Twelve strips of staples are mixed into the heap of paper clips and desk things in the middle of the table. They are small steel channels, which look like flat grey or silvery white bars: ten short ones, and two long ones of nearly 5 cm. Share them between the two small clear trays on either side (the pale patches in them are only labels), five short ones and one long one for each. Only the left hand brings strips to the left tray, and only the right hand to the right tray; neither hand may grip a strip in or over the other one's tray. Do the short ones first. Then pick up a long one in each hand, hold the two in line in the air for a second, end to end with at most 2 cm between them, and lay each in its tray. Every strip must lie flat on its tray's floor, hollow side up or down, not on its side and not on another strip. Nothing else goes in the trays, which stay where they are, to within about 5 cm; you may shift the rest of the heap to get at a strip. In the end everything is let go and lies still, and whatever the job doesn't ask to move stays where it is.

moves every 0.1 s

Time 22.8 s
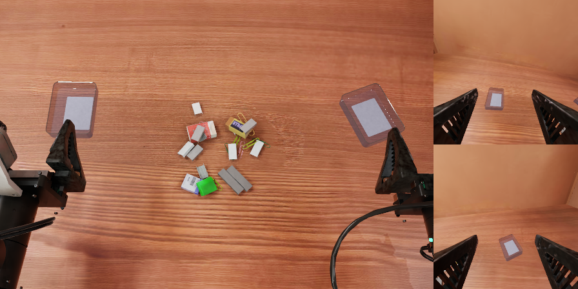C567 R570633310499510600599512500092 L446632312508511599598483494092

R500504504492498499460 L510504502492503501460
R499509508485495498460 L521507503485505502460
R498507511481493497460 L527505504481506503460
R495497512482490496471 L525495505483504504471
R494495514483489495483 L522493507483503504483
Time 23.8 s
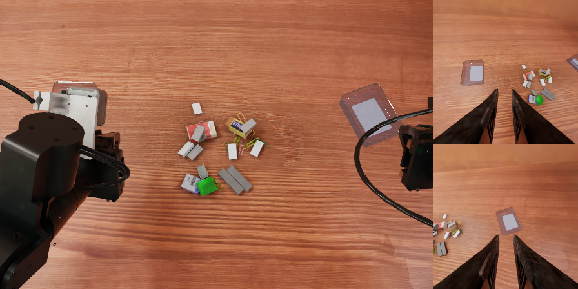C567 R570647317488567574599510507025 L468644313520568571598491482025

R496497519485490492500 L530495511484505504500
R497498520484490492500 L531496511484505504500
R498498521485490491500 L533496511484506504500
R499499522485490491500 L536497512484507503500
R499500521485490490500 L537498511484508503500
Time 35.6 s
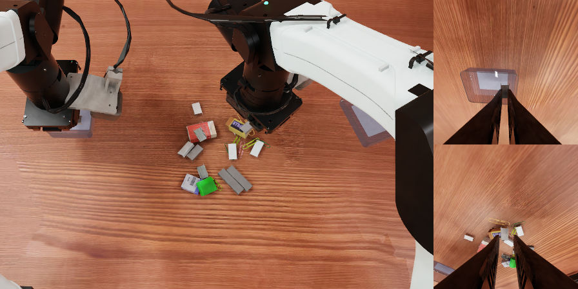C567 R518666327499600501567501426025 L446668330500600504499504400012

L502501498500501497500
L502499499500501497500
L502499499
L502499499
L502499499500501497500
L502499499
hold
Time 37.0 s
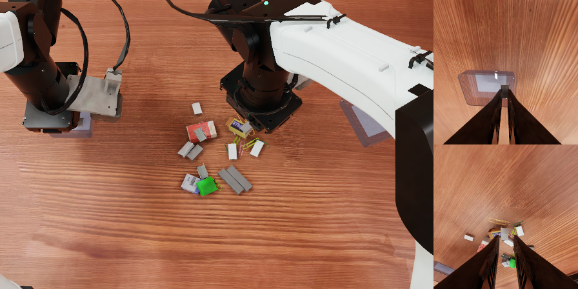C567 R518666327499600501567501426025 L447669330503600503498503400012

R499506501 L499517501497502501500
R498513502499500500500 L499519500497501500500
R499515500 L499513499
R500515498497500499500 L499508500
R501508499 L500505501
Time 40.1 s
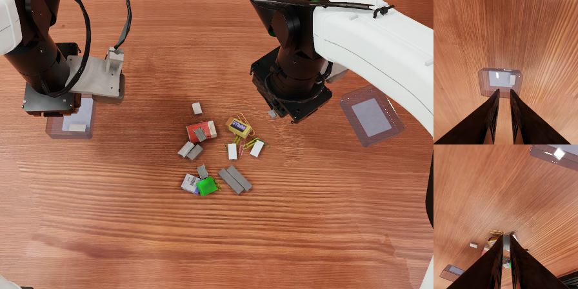C567 R529662330497600503558504419012 L450661333503600506503506400022

R543491499503507500500 L538493511501476497500
R542492498503506500500 L539496510500473497500
R541492499504506500500 L539495511500472497500
R542492499504506500500 L540494512501471497500
R542493499504506500500 L540494511501470497500
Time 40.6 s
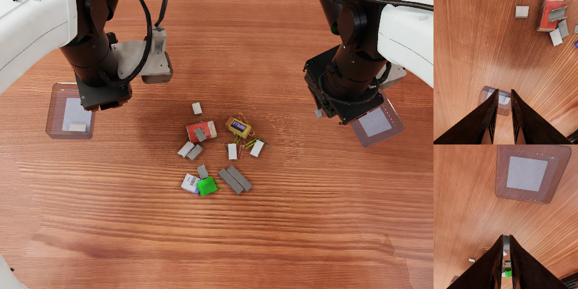C567 R547662330497600504547505412012 L466661336504600506530504405023

R542494498503506500500 L539494511500470497500
R542494497503506499500 L539495511500470497500
R541495498503506499500 L539495512501470497500
R535502495502505499500 L540496510501470497500
R530510492500504499500 L539495510501470497500
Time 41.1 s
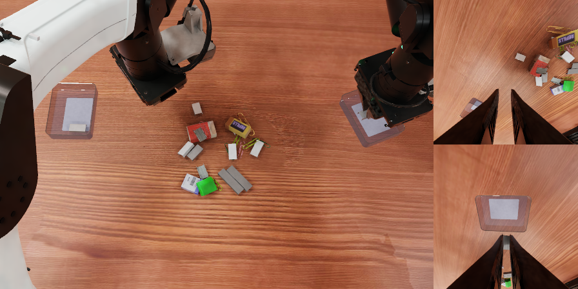C567 R564664329498600504536505407012 L483661338505600505559502419023

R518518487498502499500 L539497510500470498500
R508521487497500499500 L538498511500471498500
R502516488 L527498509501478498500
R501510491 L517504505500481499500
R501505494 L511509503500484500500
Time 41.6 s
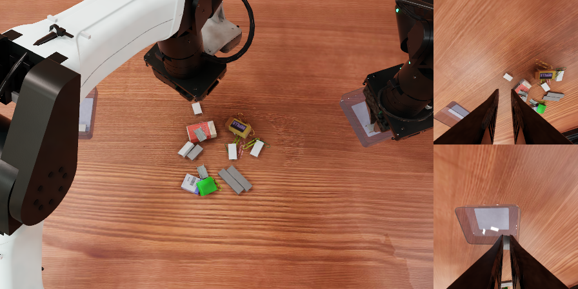C567 R567669326498600502534503406012 L494662339505600504579499438023

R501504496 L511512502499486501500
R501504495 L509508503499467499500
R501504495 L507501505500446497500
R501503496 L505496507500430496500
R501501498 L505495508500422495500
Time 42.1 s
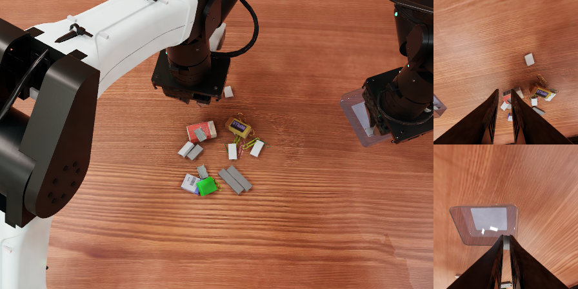C567 R567670325498600501535502406012 L495666338503600501597497476023

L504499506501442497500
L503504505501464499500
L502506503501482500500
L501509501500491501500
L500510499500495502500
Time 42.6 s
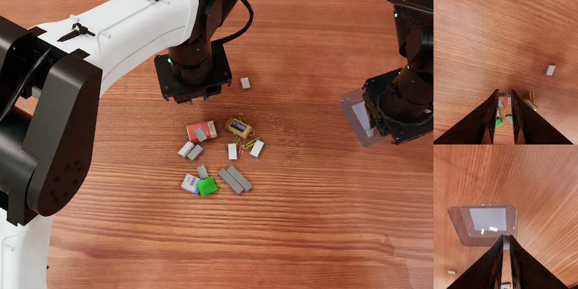C567 R567670325498600501535502406012 L496667339505600503597495524023

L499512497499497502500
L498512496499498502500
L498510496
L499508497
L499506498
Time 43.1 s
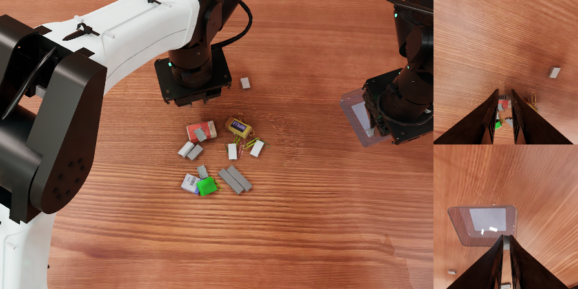C567 R567670325498600501535502406012 L496669339504600502597495525023

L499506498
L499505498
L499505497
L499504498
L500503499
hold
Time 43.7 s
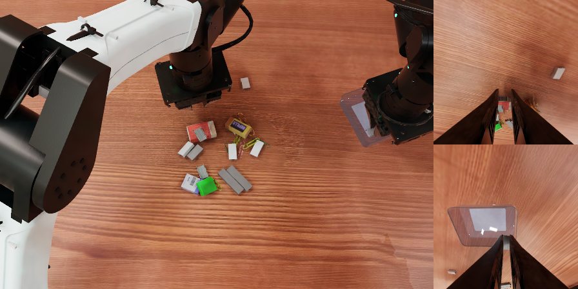C567 R567670325498600501535502406012 L496670338503600502596496526023

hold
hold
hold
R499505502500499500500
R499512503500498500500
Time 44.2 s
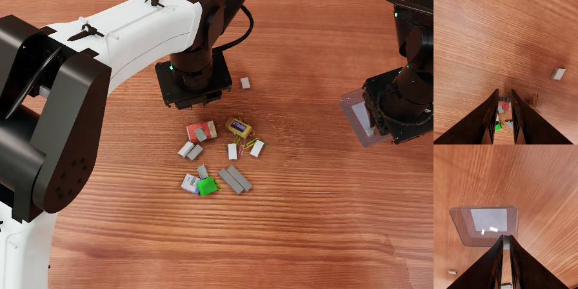C567 R567670325498600502535502406012 L495671339503600502596497526023

R499515502498498500500
R499518498495498500500
R499516496495499500500
R499512498497499500500
R499508498
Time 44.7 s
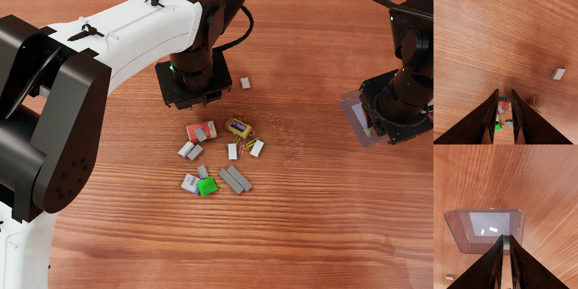C567 R567673327498600502536503407012 L495671339503600502596497526023

R499507497
R499507497497499500500
R499507497497499500500
R499506498
R499503499
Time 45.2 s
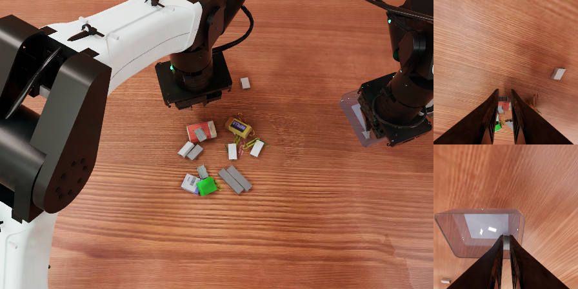C567 R567675326498600500536501407012 L495671339503600502596497526023

hold
hold
hold
hold
R500499501500500501514
R500499501500500501508
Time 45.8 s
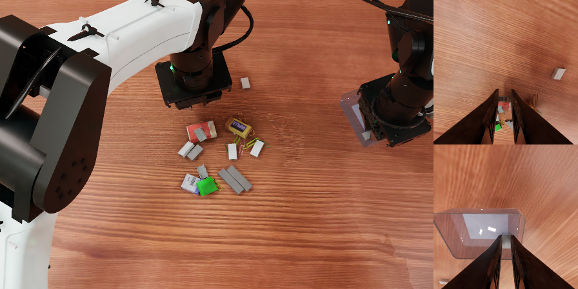C567 R567675326498600500537500407019 L495671339503600502596497526023

hold
R500499502
R500499502
hold
R500499502
R500491503503500500500 L504487504502501499500
R500483504505500500500 L508475508503502499500
R501476503507501500500 L517468516505503498500
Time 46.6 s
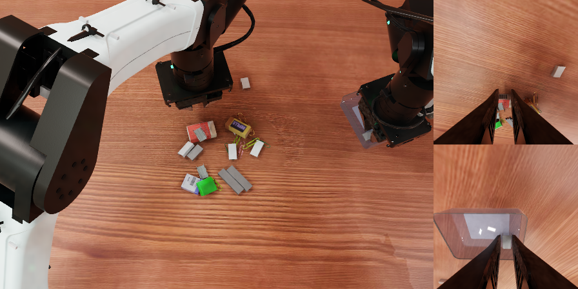C567 R567675326498600500537500407020 L496668338502600501597497526023

R500468504509500500500 L526464526507503496500
R500469504509500500500 L532474528506504497500
R500474503507501500500 L534486526503505499500
R500478501500500500500 L536493524501505499500
R500478501495500500500 L535495523501505499500
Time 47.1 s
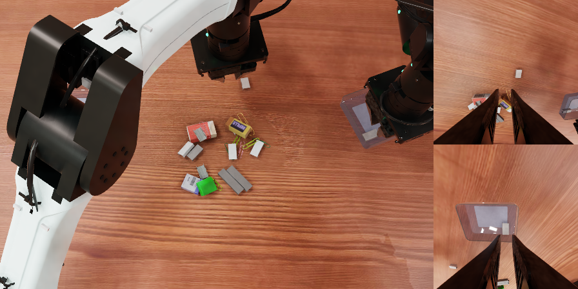C567 R567667325498600502537503407020 L508662347505600504598494520023

R500481506 L524493518502503499500
R500491507 L518499514502503499500
R500498501 L513504510500502500500
L511508508499502501500
R500498501 L506510504
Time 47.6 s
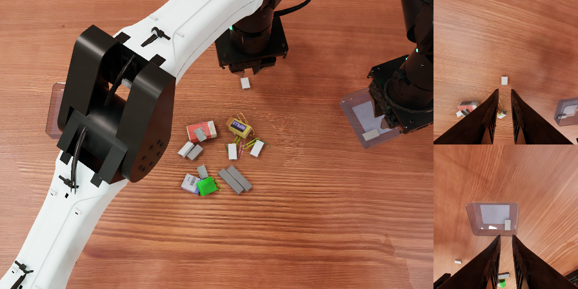C567 R567663326498600500537501407020 L516666351503600502598496517023

R500498501 L503507503
R500498501 L501503502500501500500
L499505500
L498507499
L498508499
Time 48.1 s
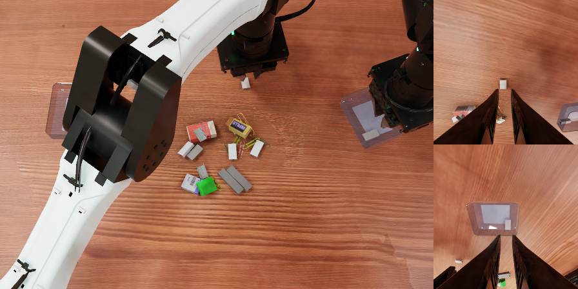C567 R567663326498600501537501407020 L517669351503600502598496517023

L497508498498501501500
L499503499
hold
hold
hold
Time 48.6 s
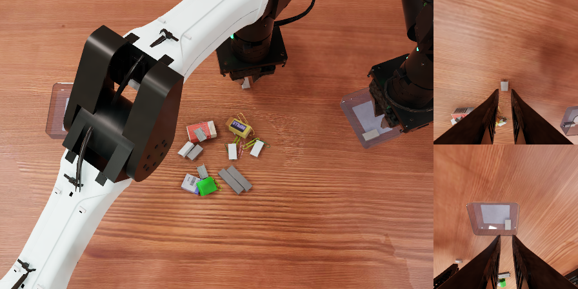C567 R567663326498600501537501407020 L516671351502600501599497517023

hold
hold
hold
L500498502
L500497502
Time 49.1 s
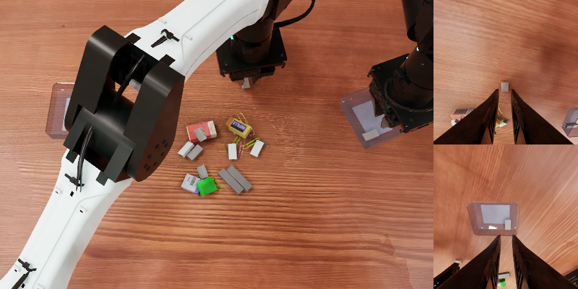C567 R567663326498600501537501407020 L516672350502600500599498516023

L501497502
L500503502500500500500
L499510501499499501500
L499514500
L499513499
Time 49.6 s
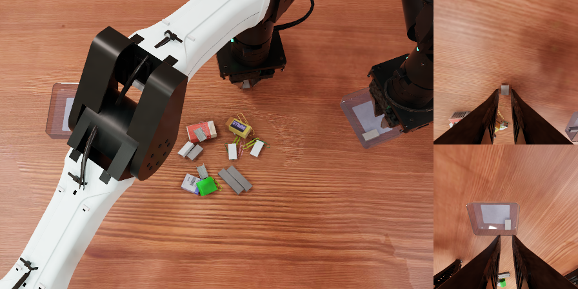C567 R567663326498600501537501407020 L516674350501600499599499516023

L499507500
L499504501
L498504499
L498504499
L498504499
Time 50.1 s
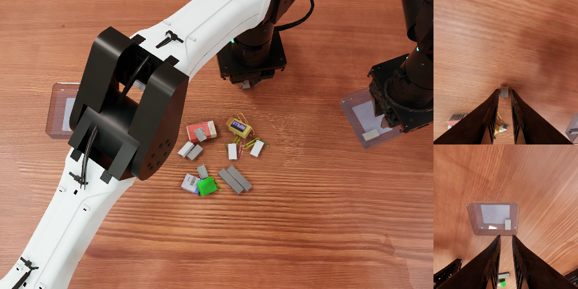C567 R567663326498600501537501407020 L517675351501600500599499516023

L498504498
L498503498
L498501499
hold
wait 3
L499501499500500501484
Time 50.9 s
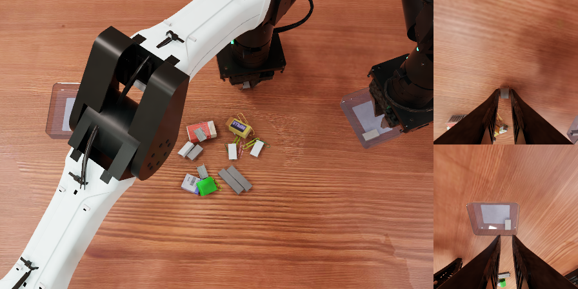C567 R567663326498600501537501407020 L516675350501600499599499516018

L499501499500500501484
L500501500500500500494
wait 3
L501492500500500499504
L502483500502500498500
L502474501503500497500
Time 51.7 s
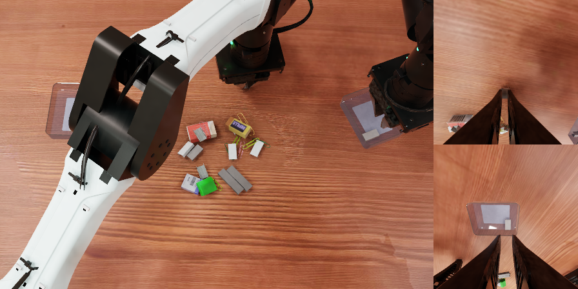C567 R567663326498600501537501407020 L516675350500600499599500516012

L502465501504500496500
L499455504505495496500
L496446506506491495500
L485449505507485494500
L474455504507480493500
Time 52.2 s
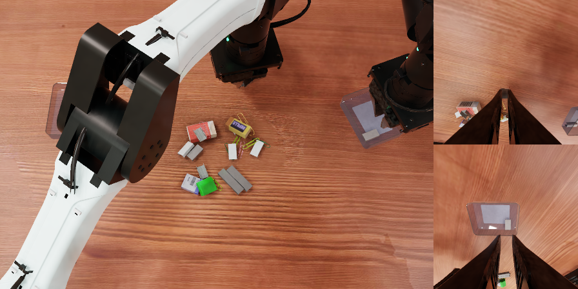C567 R567663326498600501537501407020 L513669348500600499597500524012

R488494503502496500510 L462463500506477494500
R476487506505491500510 L458471499505475495500
R465487505506487500505 L459476496504476496500
R461489502505485501500 L461478495504476496500
R461495497503484500495 L461477496504476496500
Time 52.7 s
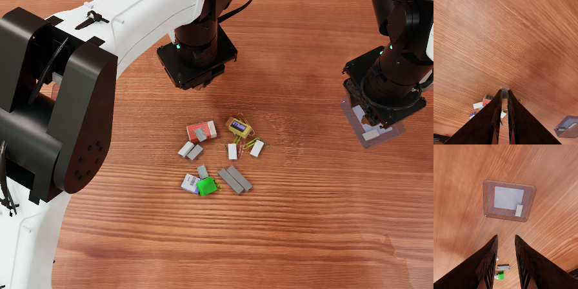C567 R556659327498600505550505413028 L495666345502600501585498552012

R461499494501484500495 L460477497505476496500
R460500493501484500500 L460478498505476496500
R460500494501484500500 L460479497505476496500
R460501494502483500500 L461480497505476496500
R460503494501483500500 L461480497505476496500
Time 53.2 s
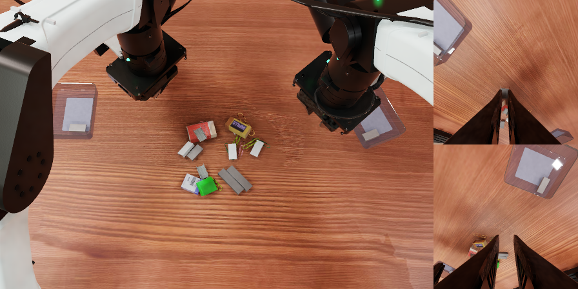C567 R540658325497600506568507427025 L477665341502600502565497576012

R460505494500483499500 L461481497506477497500
R460507495500483499500 L461482497506477497500
R460511493499483499500 L460482496506477497500
R461514492499483498500 L459483497505477498500
R469522492498485498500 L459483497505477498500
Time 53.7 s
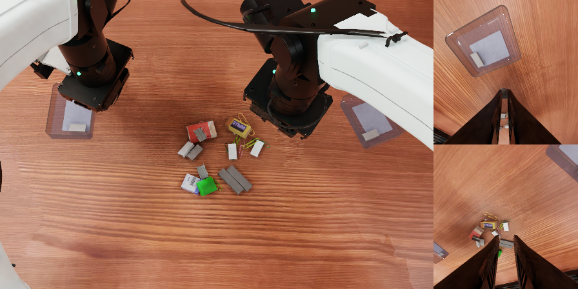C567 R525658323495600507581508442025 L461664337502600503542496591012

R477530491496486497500 L459484497506477498500
R491537490494491496500 L459485496506478498500
R499539489494495495500 L461485497506479499500
R504533489495497496500 L473486500506485499500
R506527487494498495500 L479491499504488499500
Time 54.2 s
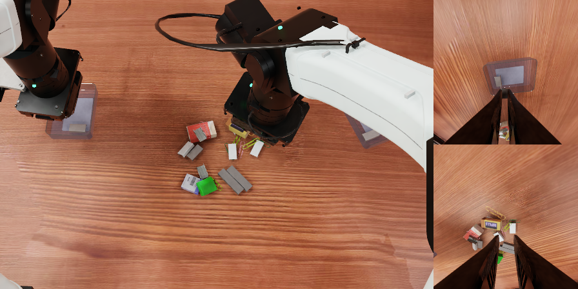C567 R519665322495600505587507451025 L445664333502600505514495599012

R505521489495498496500 L483495498503489499500
R505519490495498496500 L483497498502490500500
R505518490495498496500 L486495500503492500500
R504518490496498496500 L491495503503495500500
R504518490496498496500 L494496503503497500500
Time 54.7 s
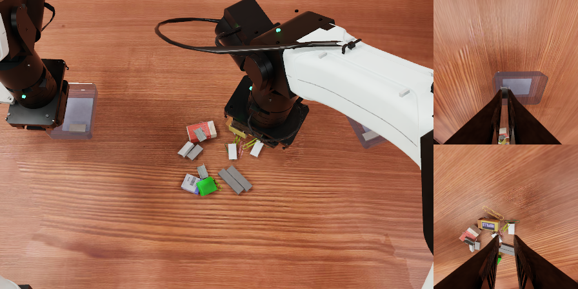C567 R519667321496600503587505451025 L440668330502600503505497600012

R504515491496499497500 L496497504503498500500
R503509496 L496498503
R502504499 L496499503
L496500503501498500500
L496499503
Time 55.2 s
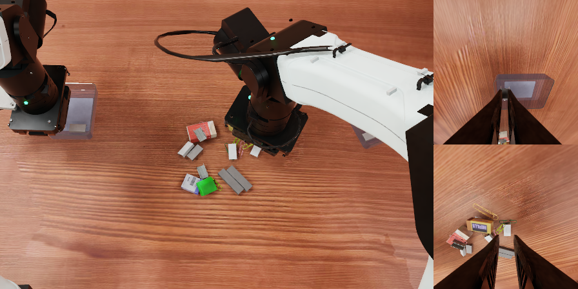C567 R520670319498600501588502452025 L440670329502600503504497600012

L496498504
L496497504
L496497505
L496497505
L496496505
L496496505
L497496505
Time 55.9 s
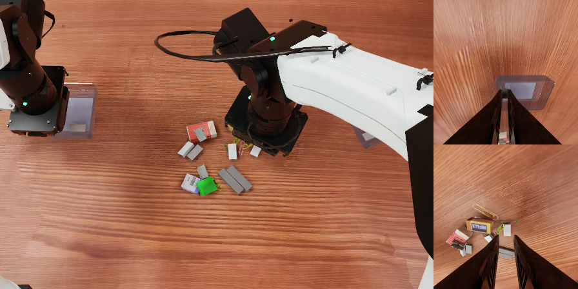C567 R520670319498600501588502452025 L440670329502600503503497600012

L498497505
L499497505
L499496505
L500497505
L500498503
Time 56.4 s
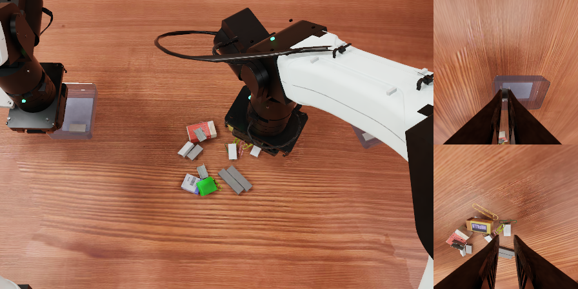C567 R520670319498600501588502452025 L440669330502600504503496600012

hold
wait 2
L500506500499500500500
L499513499497498500500
L499516499497498500500
L499514500
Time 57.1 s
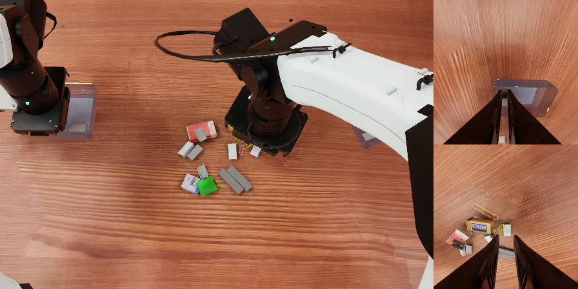C567 R520670319498600501588502452025 L440673330502600501502499600012

L499508501499500501500
L499505499
L499504498
hold
hold
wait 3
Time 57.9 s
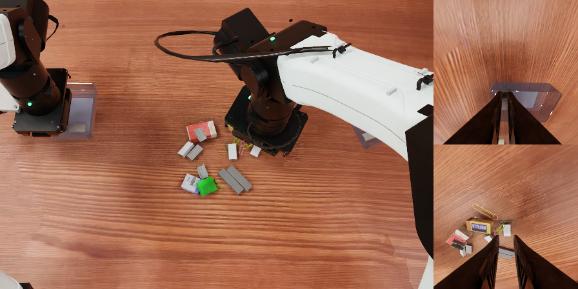C567 R520670319498600501588502452025 L440674330502600500501500600012

L499501499500500501514
L499501499500500500507
hold
L500501498
L500501498
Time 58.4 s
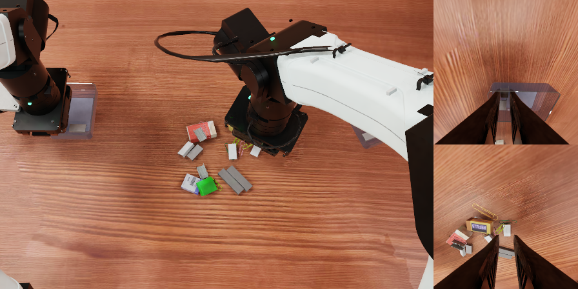C567 R520670319498600501588502452025 L439674330501600501501499600019

L500501498
L500501498
R497489501502499501505 L500493498501500500500
R495479502503499502505 L500485499503500500500
R493480496503499502500 L500477500505500501500
R489482493504499503500 L500470501507500501500
R490488493504499502492 L500473501507500501500
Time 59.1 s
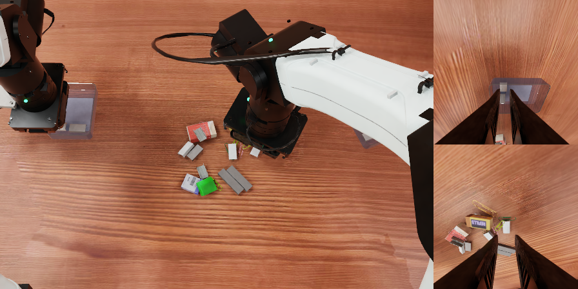C567 R519669318499600500588501453027 L439670331501600505501495600019

R494495492502500501492 L500480500505500500500
R498501495501501501495 L500486498
R498501497 L500488497
R498501497501501501500 L500488498502500500500
R497498498 L501485499501500500500
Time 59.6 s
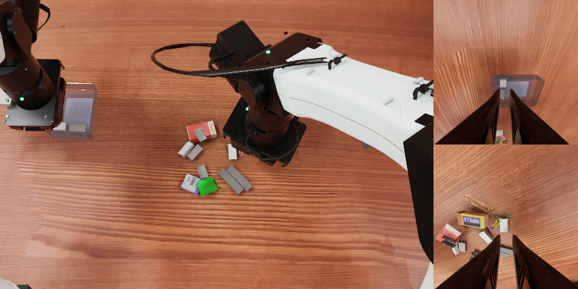C567 R519672316499600500588501453022 L439668330501600506501494600019

R497496499 L501482499498500500500
R496496499 L500480501496500500500
R496495499 L500479509499500500500
R496495499 L499486510
R496495499 L500493507
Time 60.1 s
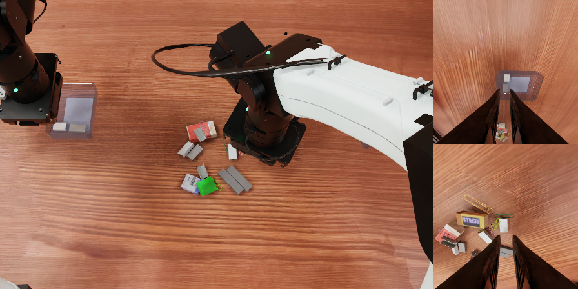C567 R519672316499600500588501453022 L439663329501600501501499600019

R497496499 L500496505
R497496500 L500496505
R498496501 L500495505
R498496501 L500495505
R499496501 L500496504
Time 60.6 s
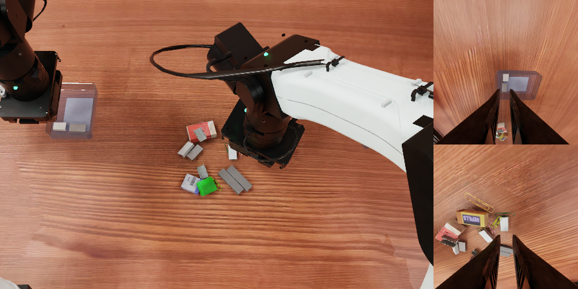C567 R519672315499600500588501452022 L439662330501600501501499600019

R499496501 L500498502
R499497501
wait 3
R500507500499499499500
R500514500498499499500
R500516500497499498500
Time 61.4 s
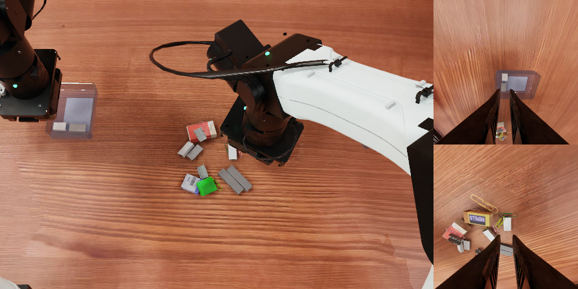C567 R518671316497600502588503452022 L439662330501600501501499600019

R502519497496499497500
R503518496496499497500
R502515497497499498500
R503513496496499497500
R503513495496499497500
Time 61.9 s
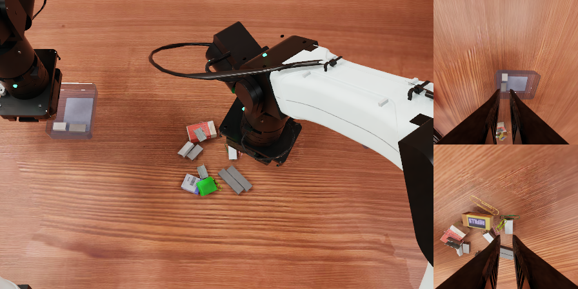C567 R518673317498600502588503452022 L439662330501600501501499600019

R503513495496499497500
R503512495496499497500
R503509496497499498500
R502505497
R501502498
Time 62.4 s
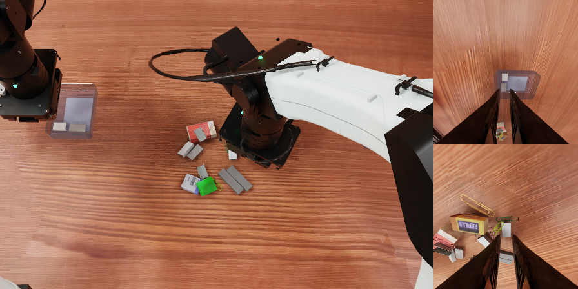C567 R518675316499600499588500453022 L439662330501600501501499600019

R501502498
R501502499
R501501499
hold
hold
R500500500500500500487
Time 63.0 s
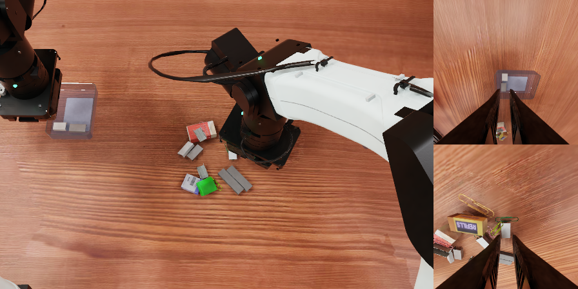C567 R518676316500600499588500453018 L439662330501600501501499600019

R500500500500500500487
R500500500500500500495
hold
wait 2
R500493500501500501500 L512493504503507500505
R499485501503500502500 L525486507506515501505
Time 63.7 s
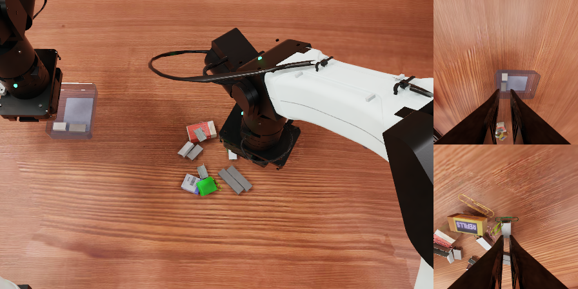C567 R518676316500600499588500453011 L440662331501600501503499600022

R499476502505500504500 L536485506506521501500
R498468502506500505500 L542485504506525500500
R496460510506503505500 L542486501506527500500
R496458516505506504500 L542487499506527500500
R505464524505510504500 L543489496505528500500
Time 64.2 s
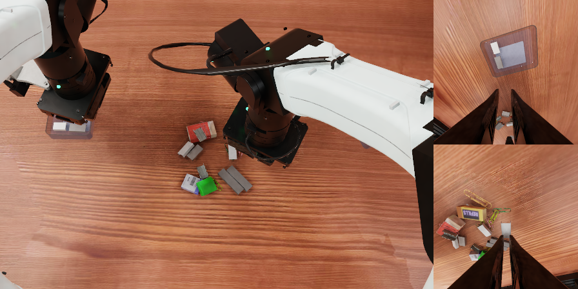C567 R519668315500600498588499453011 L457661330501600503534497594023

R517469529507515505500 L542490495504528500500
R530476527506518505500 L542491495504528500500
R533478526507519504500 L542491495505528500500
R534481522506518504500 L543492496505528500500
R536485518504518503500 L543492496504528500500
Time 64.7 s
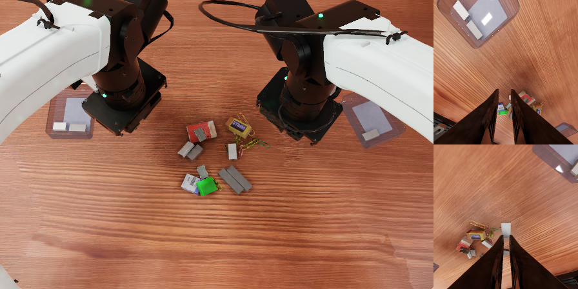C567 R530664322498600502578503438011 L473660326502600503562496579023

R539488517504518502500 L543493498504528499500
R538488517504518502500 L543496497503528500500
R538488516504518502500 L542501494502528501500
R538488517505518502500 L542502493501528501500
R538488517505518502500 L542502493501528501500
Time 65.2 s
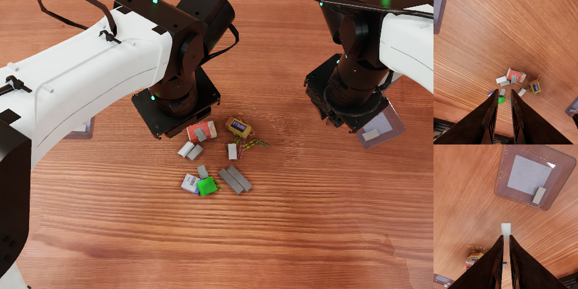C567 R546664327498600502563502422011 L491659324504600506585493552023

R538488518505517502500 L541501493501529501500
R538488519505517501500 L541502492501529501500
R536488520506517501500 L539502492501528500500
R525488518506513501500 L528502495501521500500
R520494516505511501500 L520509493500518501500
